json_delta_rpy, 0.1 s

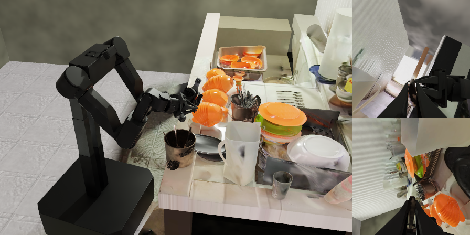R 569 -80 300, 77 53 -36, -36 -10 -93, 10. L 540 29 302, 48 -69 55, -86 -25 44, 11. Camera 965 -1397 1189, -29 77 -56, 94 35 0

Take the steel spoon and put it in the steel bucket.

{"right": {"position": {"x": -1.3, "y": -1.8, "z": 0.8}, "grip": 0.36}, "left": {"position": {"x": -1.0, "y": 3.5, "z": 1.2}, "rotation": {"roll": 0.0, "pitch": 0.4, "yaw": 0.2}, "grip": 0.00}}
